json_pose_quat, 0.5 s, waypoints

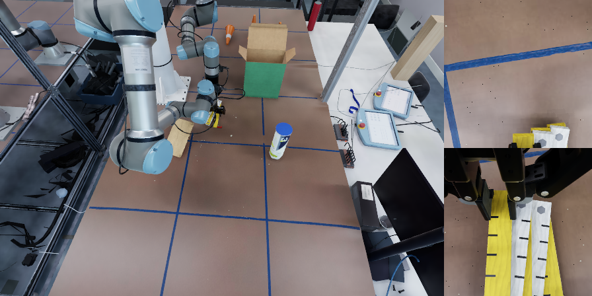R 304 -209 18, 5 34 -94, 99 -13 0, 87. L 291 -107 49, -1 -9 -100, 99 -16 0, 21. Camera 421 -1128 995, -4 57 -82, 100 7 0
{"right": {"position": [0.304, -0.209, 0.018], "rotation": [0.112, -0.742, -0.648, -0.130], "gripper": 0.087}, "left": {"position": [0.291, -0.107, 0.049], "rotation": [0.031, 0.762, 0.646, -0.033], "gripper": 0.021}}

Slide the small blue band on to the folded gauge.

{"right": {"position": [0.293, -0.207, 0.009], "rotation": [0.112, -0.744, -0.646, -0.130], "gripper": 0.062}, "left": {"gripper": 0.000}}
